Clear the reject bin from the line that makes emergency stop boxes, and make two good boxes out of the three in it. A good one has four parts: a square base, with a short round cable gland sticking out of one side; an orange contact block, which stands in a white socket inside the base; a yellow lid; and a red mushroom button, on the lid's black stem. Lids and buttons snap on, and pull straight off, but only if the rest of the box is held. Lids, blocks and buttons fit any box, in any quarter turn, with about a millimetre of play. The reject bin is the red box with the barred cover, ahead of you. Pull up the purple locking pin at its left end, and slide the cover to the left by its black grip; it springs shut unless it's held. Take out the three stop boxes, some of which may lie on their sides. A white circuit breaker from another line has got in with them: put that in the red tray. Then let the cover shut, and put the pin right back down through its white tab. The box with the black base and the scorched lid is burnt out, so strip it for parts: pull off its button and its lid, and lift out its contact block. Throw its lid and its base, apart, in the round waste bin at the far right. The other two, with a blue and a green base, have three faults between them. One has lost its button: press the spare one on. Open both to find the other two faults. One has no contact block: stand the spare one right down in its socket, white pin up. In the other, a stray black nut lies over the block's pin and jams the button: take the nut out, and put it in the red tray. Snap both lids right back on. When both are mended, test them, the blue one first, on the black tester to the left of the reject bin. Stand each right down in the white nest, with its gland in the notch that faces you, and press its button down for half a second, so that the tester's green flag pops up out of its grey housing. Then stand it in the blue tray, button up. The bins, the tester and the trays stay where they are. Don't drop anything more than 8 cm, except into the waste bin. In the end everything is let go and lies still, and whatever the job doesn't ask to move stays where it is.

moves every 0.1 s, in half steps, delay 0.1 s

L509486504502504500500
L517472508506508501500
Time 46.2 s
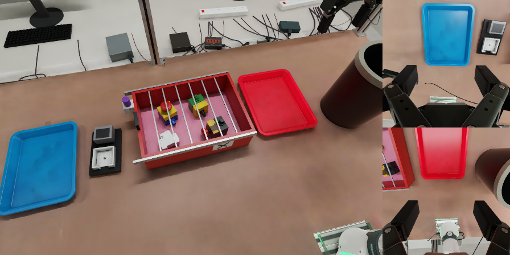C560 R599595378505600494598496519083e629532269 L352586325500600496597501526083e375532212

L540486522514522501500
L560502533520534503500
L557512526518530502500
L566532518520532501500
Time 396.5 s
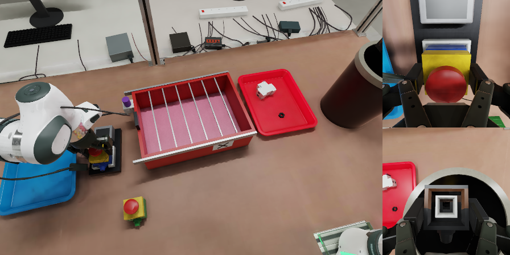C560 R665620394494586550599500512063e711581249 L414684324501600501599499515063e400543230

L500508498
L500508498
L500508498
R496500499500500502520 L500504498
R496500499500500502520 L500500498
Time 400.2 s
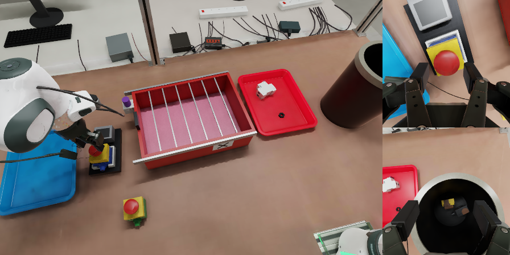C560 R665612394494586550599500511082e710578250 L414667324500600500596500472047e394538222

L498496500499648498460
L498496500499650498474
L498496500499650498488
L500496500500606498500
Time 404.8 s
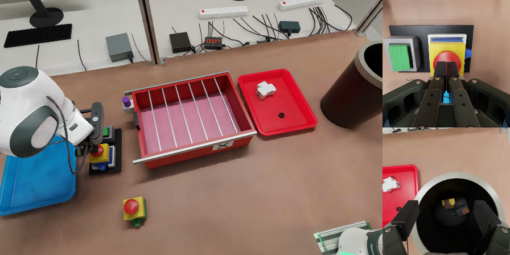C560 R665613394494586550599501511082e710579250 L414671324499600500515500401000e393538225

L501470496501500478540
L498480493502500466540
L496488491505500456540
L495490486506498452540
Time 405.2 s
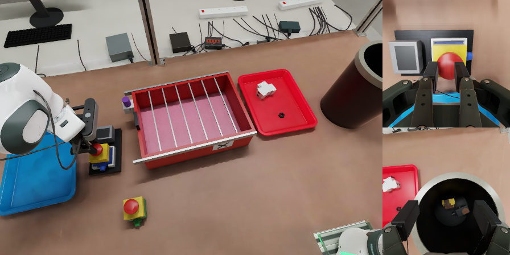C560 R665613394494586550599501511082e710579250 L414670326511599501515499401030e391538224

L496490483508498450540
L500488484508498450536
L503486486510500449524
L507484487509500449513
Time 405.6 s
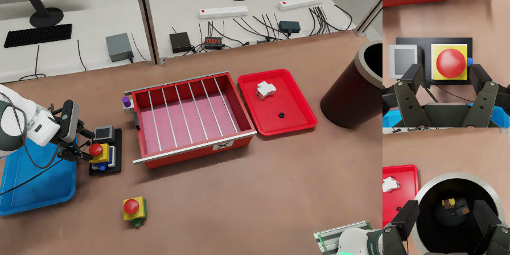C560 R665613394494586550599501511082e710579250 L412672325536593505516499401075e387538225

L509484488507502448500
L511486490507502446500
L511490497507502446500
L510494500507502446500
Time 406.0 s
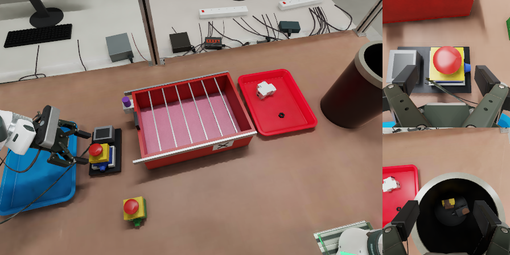C560 R665613394494586550599501511082e710579250 L411672323559581509516500401083e382539227

L512496503507502446500
L512494509509502445500
L513490515509500445500
L511488521509500449500
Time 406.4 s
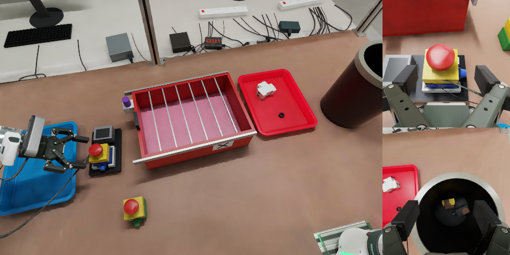C560 R665613394494586550599501511082e710579250 L410674321577562511515499401083e377542233

L511488523509500455500
L510486525508502469500
L512482526505502481500
L515476524503502486500
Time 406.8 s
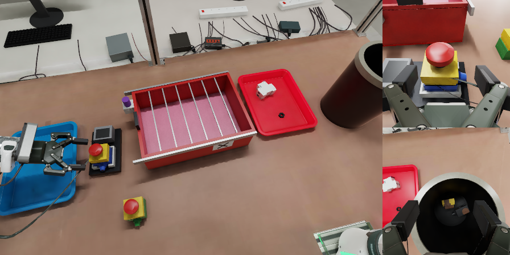C560 R665613394494586550599501511082e710579250 L409675321587547513516499401083e373548240

L517472523504502491500
L516484518504500491500
L513498515504500493500
L509522513501500494500
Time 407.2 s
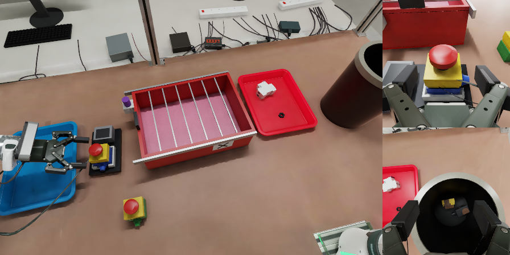C560 R665613394494586550599501511082e710579250 L410675322589545513515499401083e372549242

L508538510e484530531
L505532512e483528527
L504532516
L500528516
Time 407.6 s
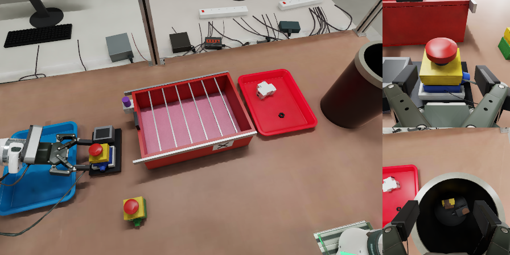C560 R665613394494586550599501511082e710579250 L411680322589543513515498401083e371552245

L501526515
L502522515502500499494
L502518515502500499494
L502516515502500499494
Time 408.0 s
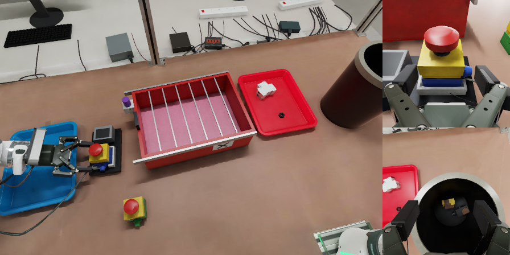C560 R665612394494586550599501511082e710579250 L411684322590543512515498401080e370555248

L502514515
L503512513
L503512513
L501508513
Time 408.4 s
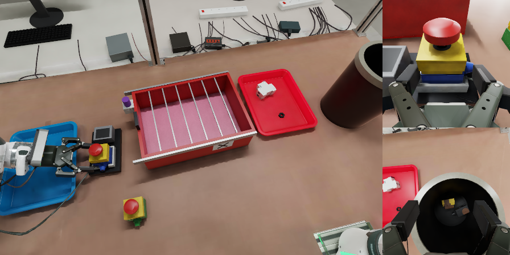C560 R665612394494586550599501511082e710579250 L411687322590543512514498401077e369557249

L501504513
L501500515
L501498513
L501498511
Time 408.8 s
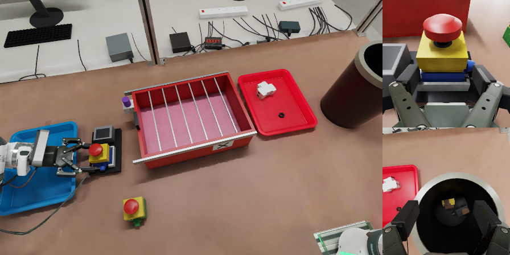C560 R665612394494586550599501511082e710579250 L411688322590542512514499401077e369558250

L502498507
hold
hold
hold
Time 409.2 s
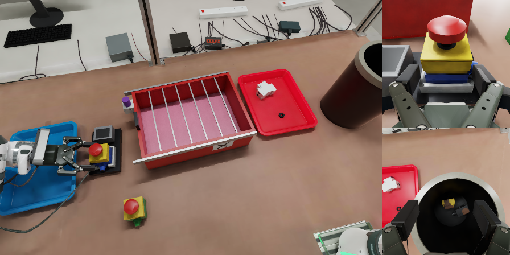C560 R665612394494586550599501511082e710579250 L411688324590542513515499401077e369558250

hold
L498500500500500500460
L498500500500500500460
L500500500500500500460
L500502500500500500460
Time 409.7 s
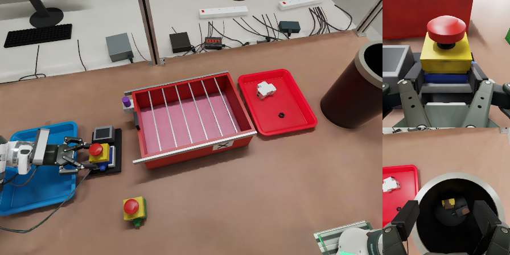C560 R665612394494586550599501511082e710579250 L411687324590542513515499401063e369558250

L500502500500500500460
L500502498500500500460
L500502498
L500502498
L500502500
L500502498
L500494500
L500486500
L500474498
L500462498
L500452498
L500440498
L500428498
L500418498
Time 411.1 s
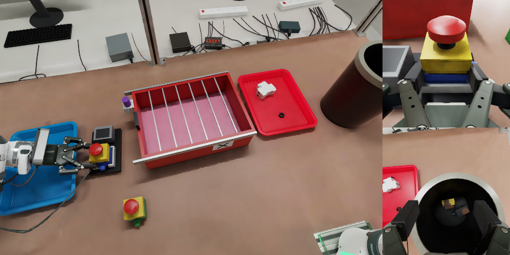C560 R665612394494586550599501511082e710579250 L411687324590542513515499401063e369557250

L500414498
L499416498
L499408498
L499402496
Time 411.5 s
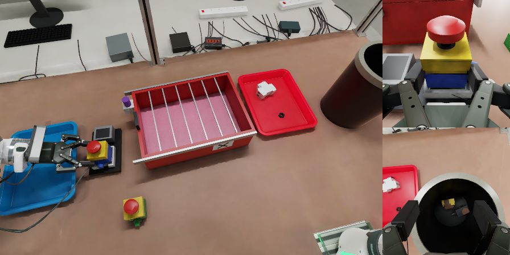C560 R665612394494586550599501511082e710579250 L411682325590542514515500401063e370554247

L478400490496494499490
L456404485496488501490
L430422483494482499490
L414438483494478499490e476456440
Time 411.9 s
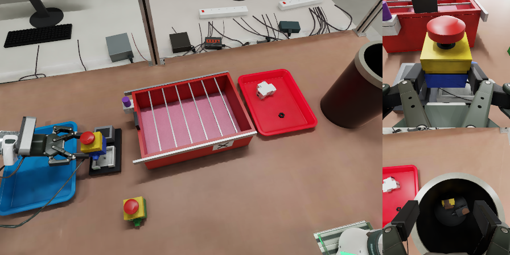C560 R665612394494586550599501511082e710579250 L407672328589543519520502402063e369550243

L436454482495484497490
L437468487495482497490
L438476491497480497490
L459474492497484497490
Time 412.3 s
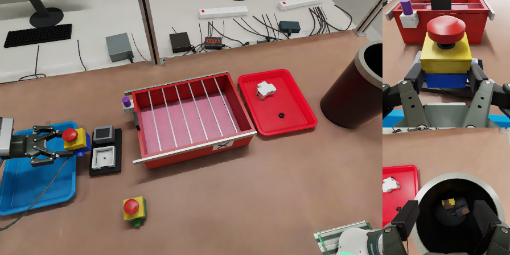C560 R665612394494586550599501511082e710579250 L394670329586543527530501405063e366547239

L449478498497482497490
L437480503497478497490
L450480502499482498490
L441486504499480496490
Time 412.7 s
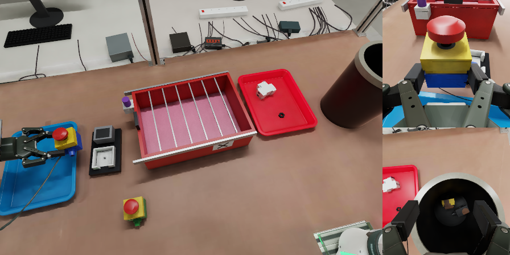C560 R665612394494586550599501511082e710579250 L385671330583543535538501408063e363547238

L435492507499478496490
L450492504499480496490
L443500505499480496490
L436506509501478496490
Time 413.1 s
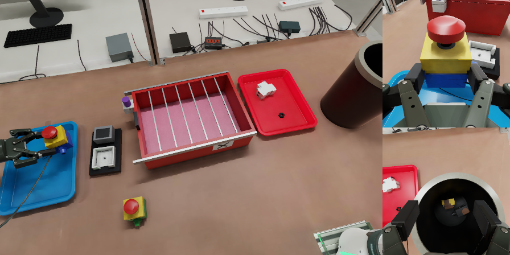C560 R665612394494586550599501511082e710579250 L375673332579543543548500412063e360548238

L449502508501482496490
L442510510501482496490
L437516513500482498490
L442514517502484499490
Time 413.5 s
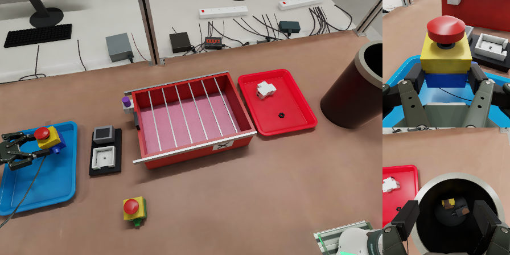C560 R665612394494586550599501511082e710579250 L366677332575544551556499417063e358550239

L444524519502484499490
L452530521503482497490
L458532521503484497490
L471520516503488497490
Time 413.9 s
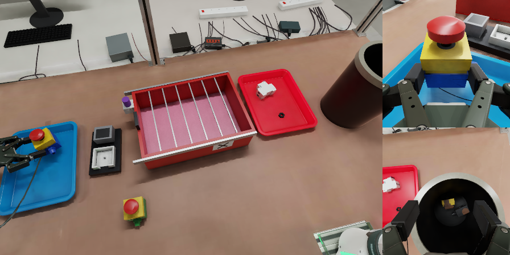C560 R665612394494586550599501511082e710579250 L358683334569544557564499423063e355553242

L480516514502492499490
L486510513502494499490
L490506514504496499490
L493502513
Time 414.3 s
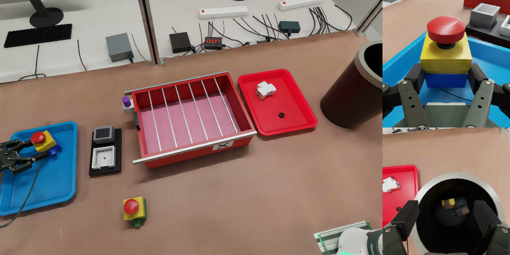C560 R665612394494586550599501511082e710579250 L355689334566544561568499426063e353557245

L495494513
L495486513
L497480512
L497478512
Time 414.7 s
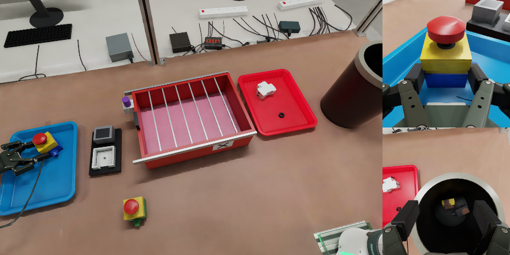C560 R665612394494586550599501511082e710579250 L354692334566544561568499427063e352559246

L498484510
L498490510
L500492508
L501498506
L501502506
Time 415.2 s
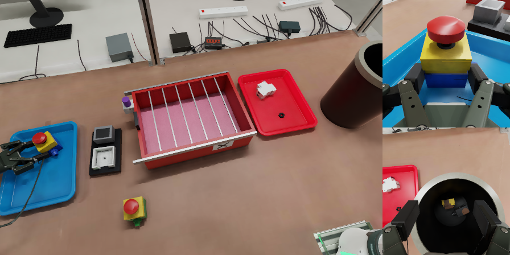C560 R665612394494586550599501511082e710579250 L354692335566544561568500427063e352559246

L501504506
L501504504
L501504504
L501504504
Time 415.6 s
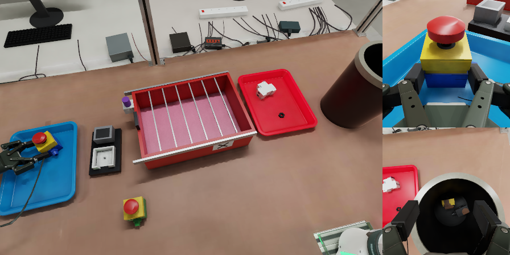C560 R665612394494586550599501511082e710579250 L354692335566543562569500427063e352560247

L501504504
L501504504
L501504502
hold
hold
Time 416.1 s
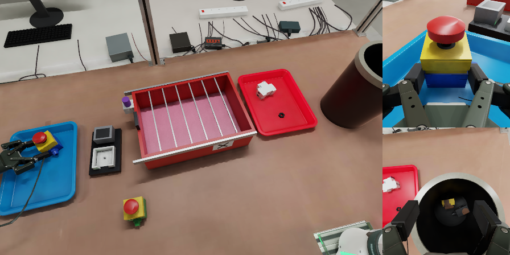C560 R665612394494586550599501511082e710579250 L354692336566542562568500427063e351560247

hold
hold
L500502500498498500520
L500502500498498500520
L500502500498498500520
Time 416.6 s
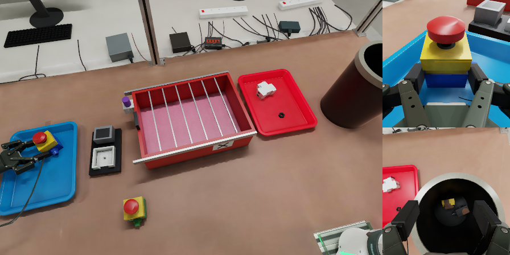C560 R665612394494586550599501511082e710579250 L354692336566542562568500427066e351561247

L500502498498500500514
hold
L498492501
L498490500
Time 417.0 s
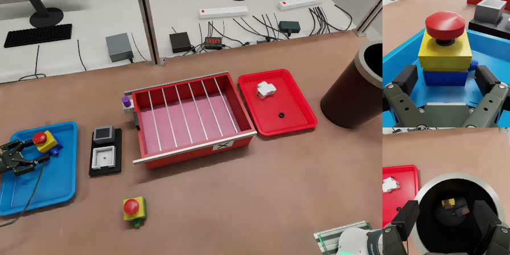C560 R665612394494586550599501511082e710579250 L354694336566542562569499427083e351561248

L500492498
L501492496
L501494496
L501494496
L501494496
L501474496
L501456496
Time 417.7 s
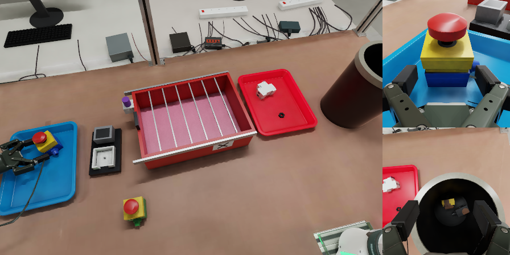C560 R665612394494586550599501511082e710579250 L354693336566542562569500427083e351561247

L501432494
L505416487
L509406480
L510402476
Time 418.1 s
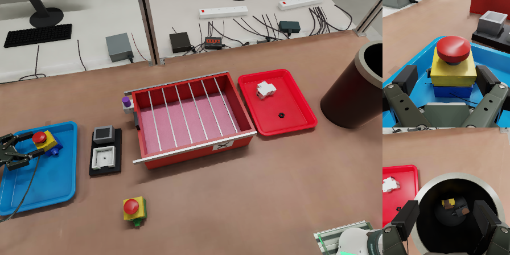C560 R665612394494586550599501511082e710579250 L352684339566541563569500428083e353556244

L520404470492506508500
L527406465486510515500
L543408459481514520500
L557408454478516523500
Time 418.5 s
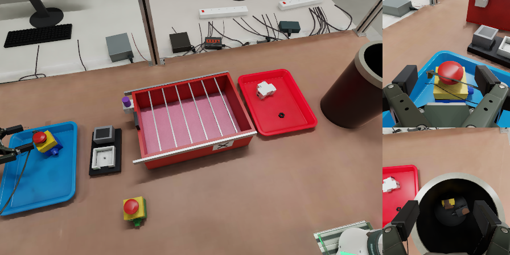C560 R665612394494586550599501511082e710579250 L353670337566546560568500426083e357547235

L571422445480516524500
L579436439480516522500
L580454435483514520500
L583472432483514520500
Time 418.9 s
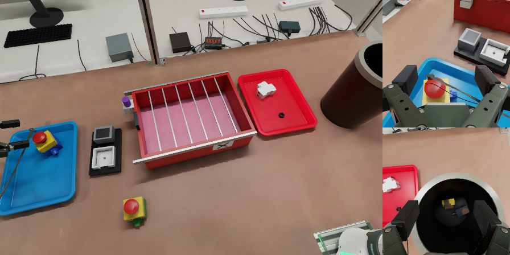C560 R665612394494586550599501511082e710579250 L362657333564559550562500421083e366537222

L585482432485514521500
L579490437486512517500
L581494438487512518500
L582498436485514519500
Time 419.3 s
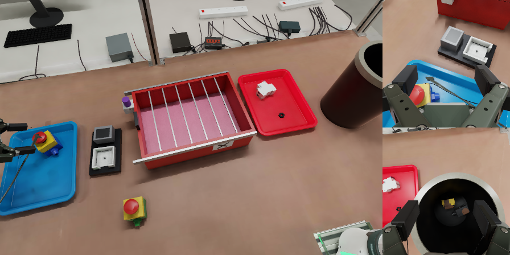C560 R665612394494586550599501511082e710579250 L373654326560568542557500418083e372532212

L574500440487512519500
L579502439487512519500
L581504438487512519500
L573506440487512518500
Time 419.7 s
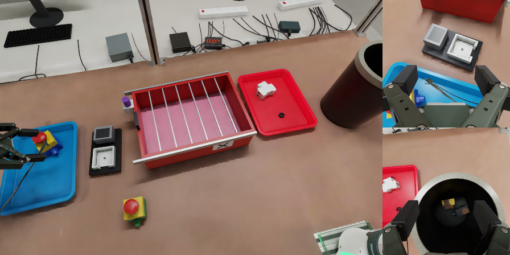C560 R665612394494586550599501511082e710579250 L384654319555576534552500415083e376530205

L574508440489512520500
L577512439488514522500
L570512443489512520500
L574514442489512520500
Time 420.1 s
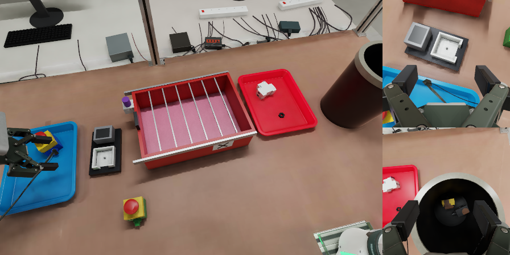C560 R665612394494586550599501511082e710579250 L396655312549583526547500412083e379529199

L574516440489514520500
L568516442491512520500
L572518443491512520500
L574520442490512522500
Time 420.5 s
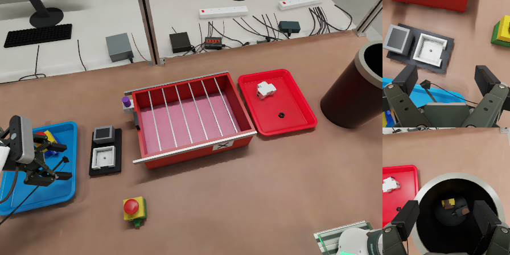C560 R665612394494586550599501511082e710579250 L407657306542589519542500409083e382529195

L567518444491512520500
L570520443491512520500
L570522443491514520500
L565522446493512521500
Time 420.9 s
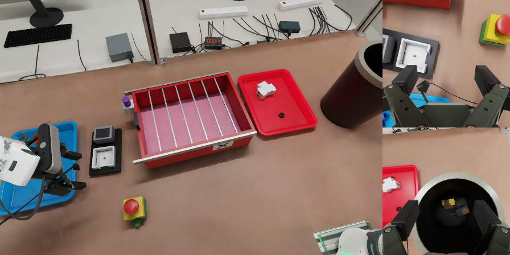C560 R665612394494586550599501511082e710579250 L418660299533593513537499407083e385529193

L567524446493512521500
L569526445492512523500
L564528450493512521500
L568530451493512521500
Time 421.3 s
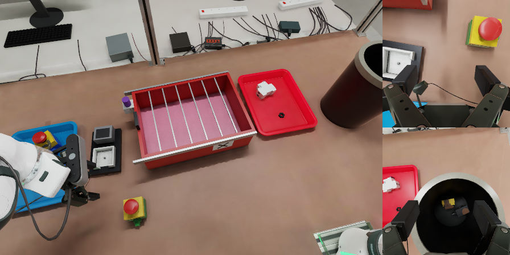C560 R665612394494586550599501511082e710579250 L428663292524597508532500405083e387529192

L572536452492514523500
L569538455491512520500
L572538458491512518500
L570536468490512516500
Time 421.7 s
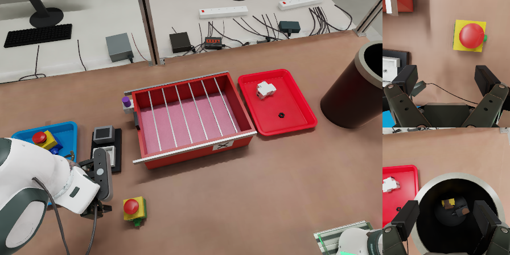C560 R665612394494586550599501511082e710579250 L437666284512599505526502404083e390529193

L564532475490510514500
L557528479489508512500
L548526481489506510500
L534518488490506506500
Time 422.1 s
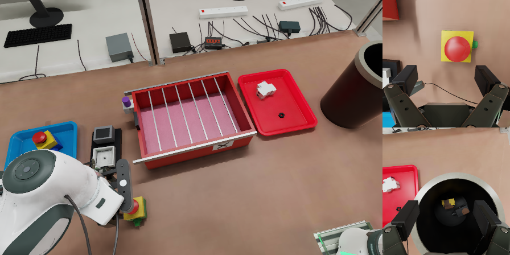C560 R665612394494586550599501511082e710579250 L445670280505600504522503403083e391530197

L525520490490504506500
L521520491492504506500
L521522491492504506500
L523524489493504504500
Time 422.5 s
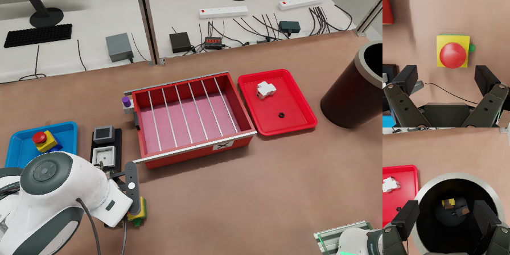C560 R665612394494586550599501511082e710579250 L448672279503600503521502402083e392530200

L523524489493504504500
L523524491493504504500
L522520493493502504500
L519516497493502502500
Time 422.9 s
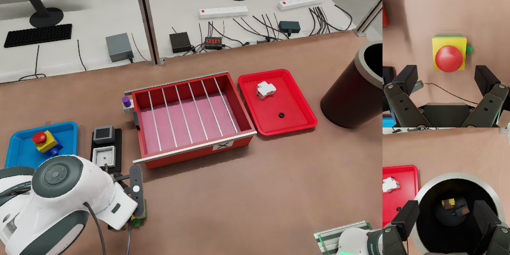C560 R665612394494586550599501511082e710579250 L449674278501600502520502402083e392531202

L517512498493502502500
L513510499496502501500
L511508499
L511508499
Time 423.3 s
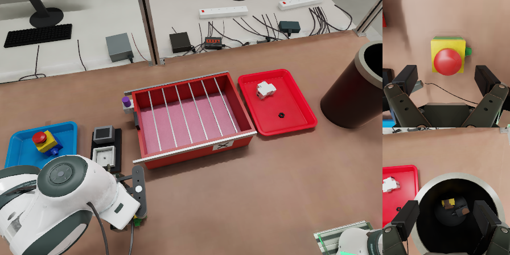C560 R665612394494586550599501511082e710579250 L450675278501600502520501402083e392531204

L511508499
L509506498
L504504499
hold
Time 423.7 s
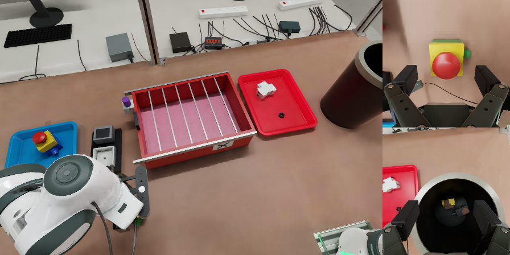C560 R665612394494586550599501511082e710579250 L452675277501600500519500402083e393532206

L496498501
L496498501
L496496499
L496498499
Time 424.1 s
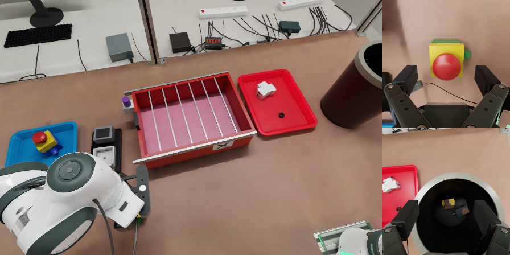C560 R665612394494586550599501511082e710579250 L452676277501600499519499402083e393532207

L496496499
L496496499
L496496499
L496496499
L496496499
L496498499
L496498499
L496498499
L496498499
L496498499
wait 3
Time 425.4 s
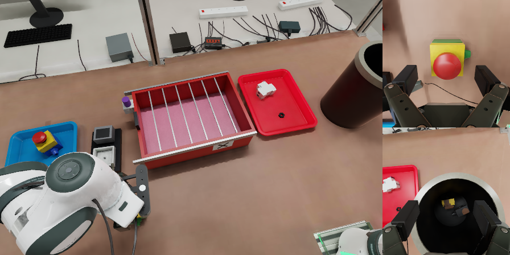C560 R665612394494586550599501511082e710579250 L451675278500600500519500402083e393532206

L499502498
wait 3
L500510500
L500520500
L502532500
L505542503
L510552502
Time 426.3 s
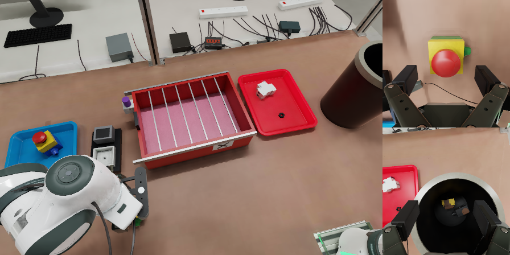C560 R665612394494586550599501511082e710579250 L450677277499600500518500402083e393532207

L516556502
L518550502497498497500
L520546503495498495500
L519540505497498495500
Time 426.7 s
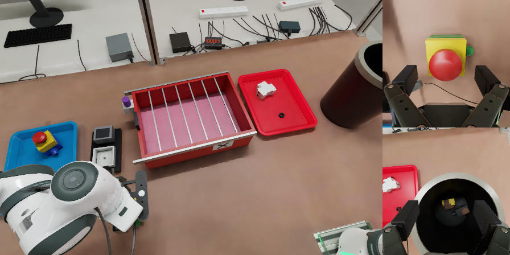C560 R665612394494586550599501511082e710579250 L449682276498600501518501402083e393533211

L521536507497496495500
L521534507
L521534507
L523534508
